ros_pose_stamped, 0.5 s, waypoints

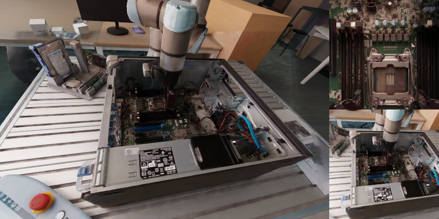R 338 -36 29, 2 0 -100, -100 1 -2, 87. Camera 693 -158 410, -63 23 -75, 20 97 13
pose: {position: {x: 0.3378, y: -0.0357, z: 0.0291}, orientation: {x: -0.703, y: 0.712, z: -0.007, w: 0.007}}
gripper: {position: 0.0868}

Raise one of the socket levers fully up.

pose: {position: {x: 0.3398, y: -0.0372, z: 0.0406}, orientation: {x: -0.703, y: 0.711, z: -0.007, w: 0.008}}
